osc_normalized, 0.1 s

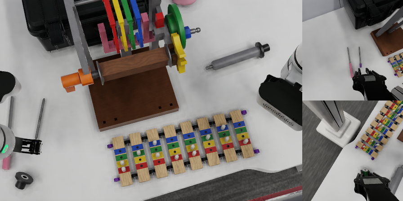R 312 -257 23, 0 -1 -100, 82 58 -1, 20. L 348 251 59, 17 -7 -98, -36 -93 0, 28. Camera 110 69 822, 32 -9 -94, -27 -96 0

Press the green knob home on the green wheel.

[0.029, 0.034, 0.115, -0.003, -0.025, -0.082, 0.78, 0.000, 0.000, 0.000, 0.000, 0.000, 0.000, 0.07]
